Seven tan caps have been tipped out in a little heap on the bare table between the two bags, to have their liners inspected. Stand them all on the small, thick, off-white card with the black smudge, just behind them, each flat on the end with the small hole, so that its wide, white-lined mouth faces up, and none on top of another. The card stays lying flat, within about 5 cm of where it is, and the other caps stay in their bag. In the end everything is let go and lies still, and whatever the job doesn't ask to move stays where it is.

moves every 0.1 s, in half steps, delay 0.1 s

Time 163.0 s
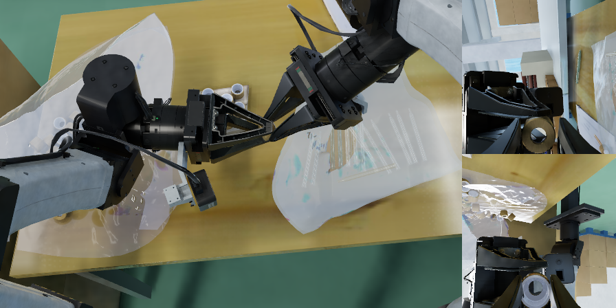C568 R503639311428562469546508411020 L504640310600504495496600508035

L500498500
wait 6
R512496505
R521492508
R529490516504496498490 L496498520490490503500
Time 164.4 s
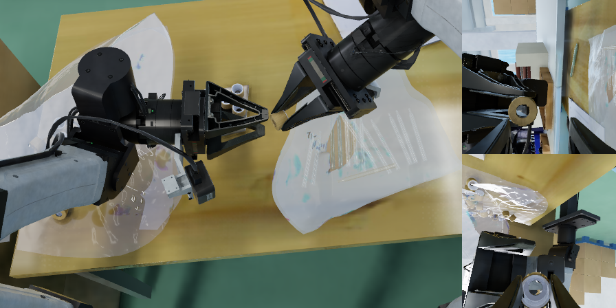C568 R507636313432567471551515415020 L501639315600507502493600497042

R459570534585426461490 L433498612417434511500
R448580547605416457490 L411504610403424510500
R445584561617414456504 L394510603394416509500
R446586571625416455500 L375514583388408503500
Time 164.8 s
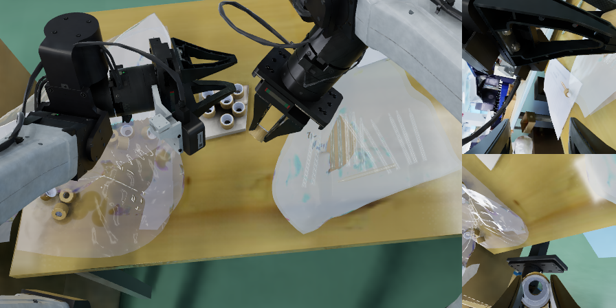C568 R499645312455587479582530451020 L491636331594517530495592461042

R444576577629420459500 L363518562386404502500
R441558587630428465490 L352522529385400498500
R436542596628436471504 L348522505387396494500
R436532600617450478500 L349522471391396491500
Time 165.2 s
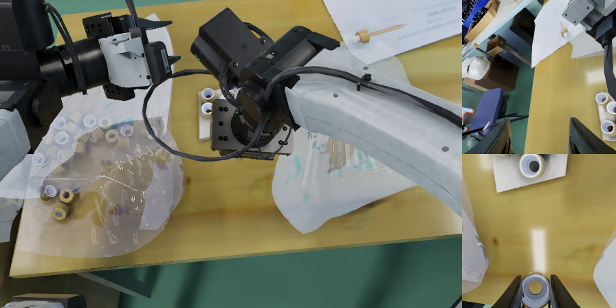C568 R492661312478597513597522508020 L470633341573540556523562425042

R438522598605462485500 L353520446395396491500
R447506591582476493490 L365516421405400492500
R457502580560488499490 L377514404411404491500
R467504565540496501504 L399510392421412495500
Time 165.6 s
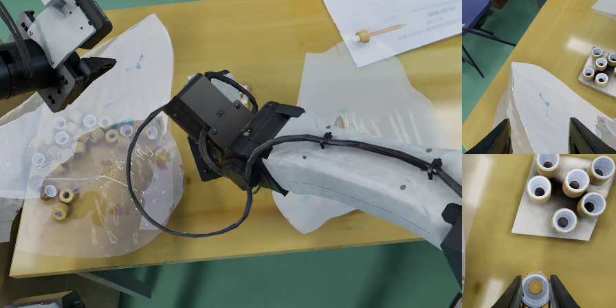C568 R486668319479586546593503536020 L448632335544565562564525427042

R476510546524500502500 L412506391431420496500
R483510532516500501500 L433504401444434497500
R486508523512500501500 L446502412454444498500
R490508521510500501490 L467504443468464499500
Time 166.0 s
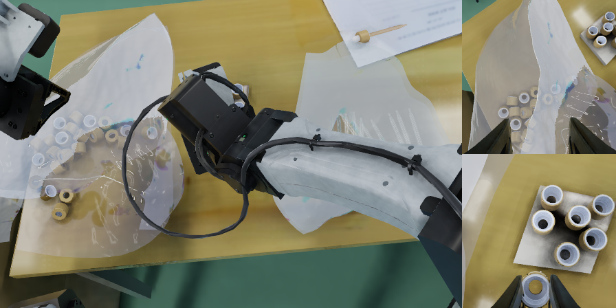C568 R483668324478581555593500538020 L436631321524582552588504452042

R491510517508502499504 L479502468482478500500
R491512517506502499500 L487502487490488501500
R491512517506502499500 L490498497496494502500
R491512515506502499500 L490494503
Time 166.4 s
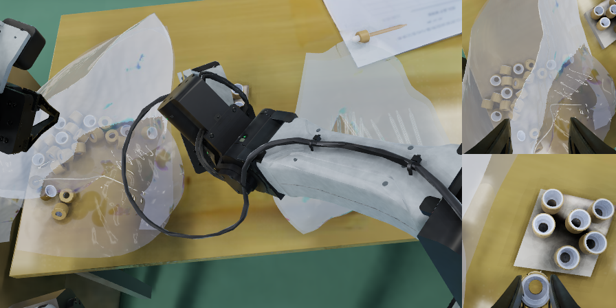C568 R483668324478580555592499538020 L434632315520587545592498461042

R491510517506502499490 L490492505
R491510517506502499490 L491492507
R491510515506502499504 L491492507
R491510517506502499500 L491492507
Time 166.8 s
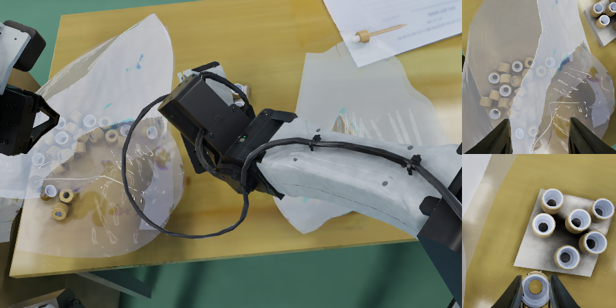C568 R483668324478580555592499538020 L434632314520588544592498462042

R491510517506502499500 L491492507
R491510515506502499500 L491492509
R491510515506502499500 L491492507
R491510517506502499500 L491494507
R491510517506502499490 L493496507
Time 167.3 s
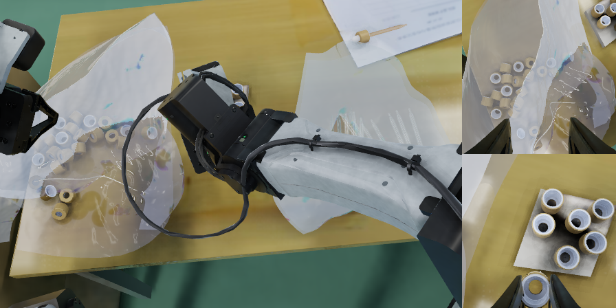C568 R483668324478580555592499538020 L433632315520588544592498462042

R491510515506502499490 L493496507
R491510515506502499504 L495496506
R491510515506502499500 L495496506
R491510515506502499500 L495494506
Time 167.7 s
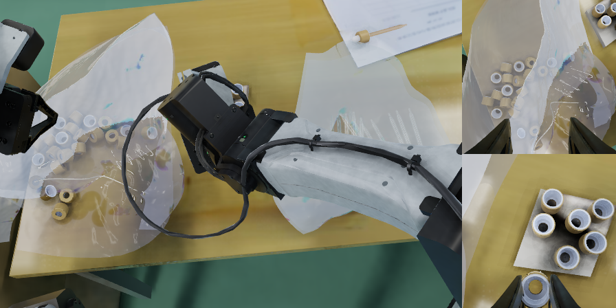C568 R483668324478580555592499538020 L433632314520588544593498462042

R491510517506502499490 L495494506
R491508515 L495496506
R493500513504500502504 L495496506
R493494511504500504500 L495496506
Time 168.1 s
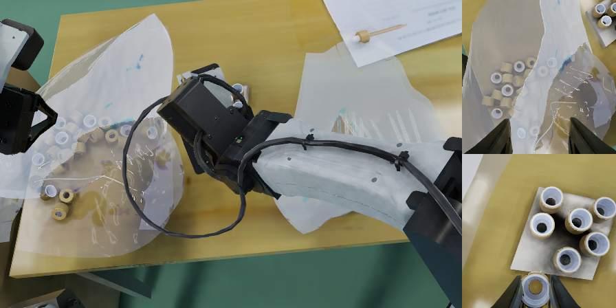C568 R483670325479580556593498538020 L433632315519588544593499462042

R493494509504500504490 L495496506
R493494509 L495496506
R495496508504502502504 L495496506
R495496508 L496498504
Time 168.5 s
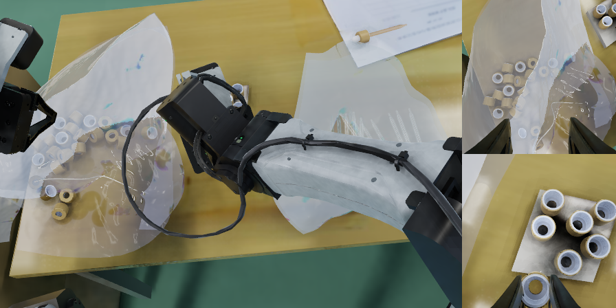C568 R483670325479580556593498538020 L433631315519587545593499462042

R495496508504500502490 L496500504
R495496506 L498502502
R495498506502500502504 L498502502
R493498507 L498502502
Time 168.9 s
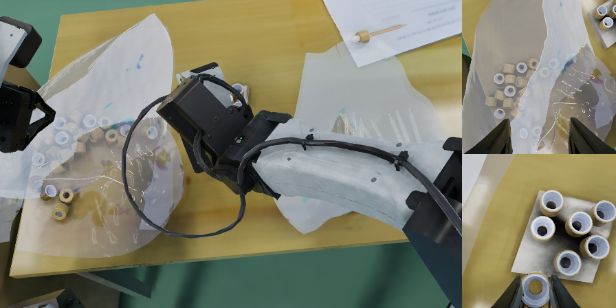C568 R483670325479580557593498538020 L433631315519587545593500462042

R491498507502500502490 L498502502
R489498507 L498502502
R487498509500500502504 L498502502
R487496509
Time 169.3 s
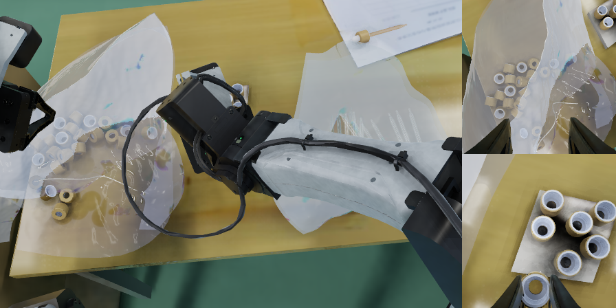C568 R483670325479580556593498538020 L433631315519587545593500462042

R487494509502502502490
R489492509
R491492507502502502504
R491492509
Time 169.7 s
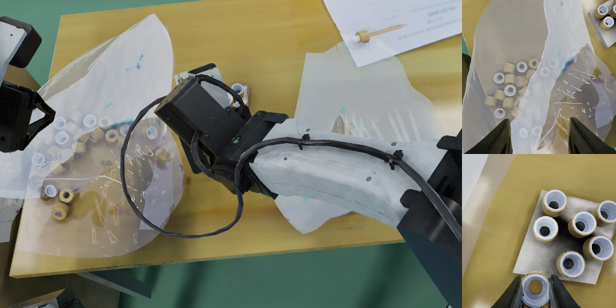C568 R482670325479580556592497538020 L433631315519588545593499463042

R491492509502502502490
R491492509
R493494509502502502504
R493494509
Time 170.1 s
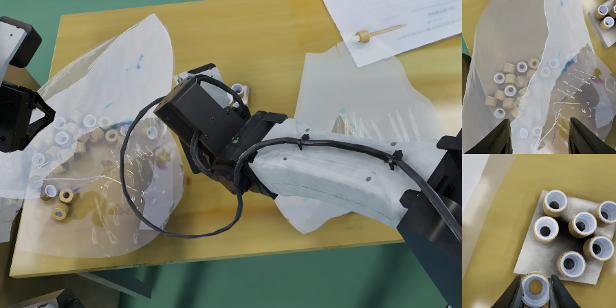C568 R482670325479580556592497538020 L433631315519588545593499463042

R493494509502502502490
R493494509
R493494509502502502504
R493494509
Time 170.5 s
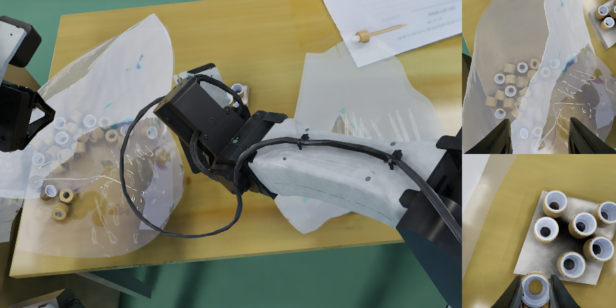C568 R482670325479580557592497538020 L433631315518587545593500463042

R495494506500500502490
R496496502
R498498502500500502504
hold
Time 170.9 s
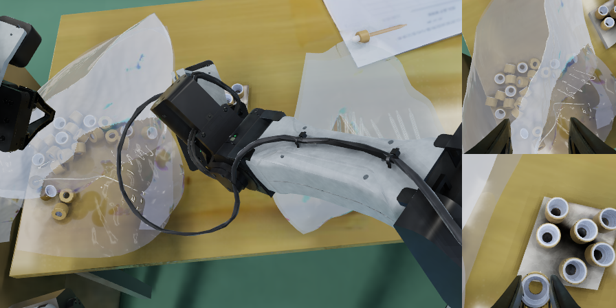C568 R481670326479579557593498538020 L433631315518587545593500463042

R500500500500500502490
R501510506498502500490
R501520510498502500504
R501524512
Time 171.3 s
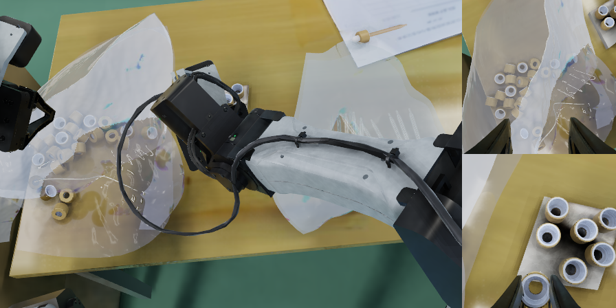C568 R481670326479579557593497538020 L433631315518587545593500463042

R497520512498502502490
R493512513
R493510515502500506504
R491508517502500506500
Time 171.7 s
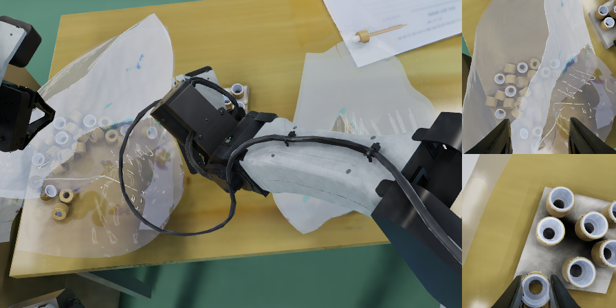C568 R481674326481581556592496538020 L433631315518587545593500463042

R491506517502500506490
R493506515
R495506514502500506504
R495502514
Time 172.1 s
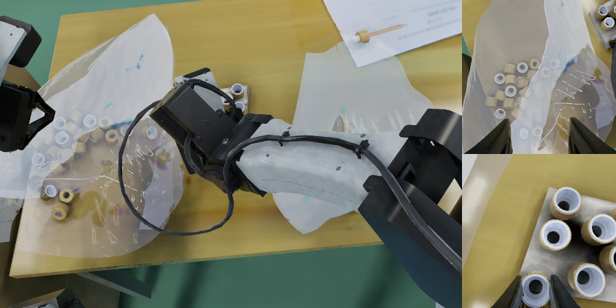C568 R480676327480580556592497538020 L433631315518587545593500463042

R497500514502500506490
R501502510
R503504510500500502504
R503504508
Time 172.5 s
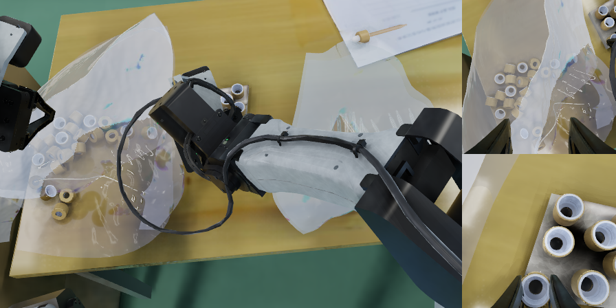C568 R479676328479579557593498538020 L433631315518587545593500463042

R503504508498500502490
R503502508
R503502508500500502504
R503502508
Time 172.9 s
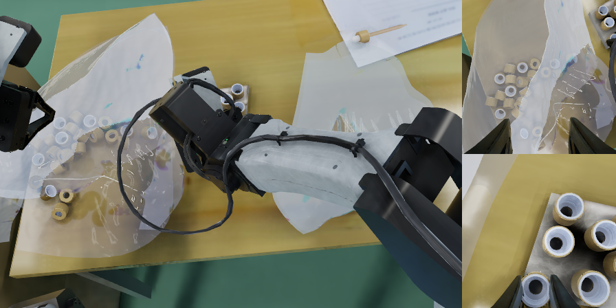C568 R479676328479579557593497538020 L433631315518587545593500463042

R503502508500500502490
R503502508
R503502508500500502504
R502502506
